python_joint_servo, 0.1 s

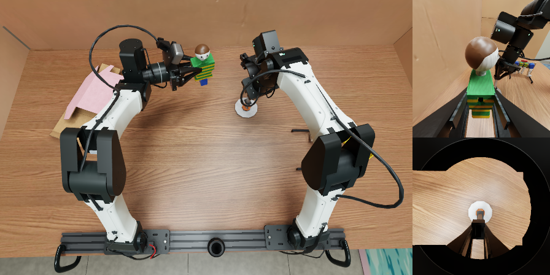R joints 14 120 107 -60 -3 -9, 459 -133 127, 28 11 -95, 39 -92 1, 20. L joints -4 117 82 18 68 16, 490 50 229, 28 -95 -11, -96 -28 0, 34. Camera 55 32 784, 35 -1 -94, -3 -100 0
right.servo_j([0.244, 2.100, 1.869, -1.051, -0.044, -0.161])
right.gripper.move(0.020)
left.servo_j([-0.076, 2.051, 1.434, 0.309, 1.181, 0.275])
left.gripper.move(0.034)

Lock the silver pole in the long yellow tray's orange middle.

right.servo_j([0.242, 2.106, 1.968, -1.116, -0.049, -0.171])
right.gripper.move(0.012)
left.gripper.move(0.024)
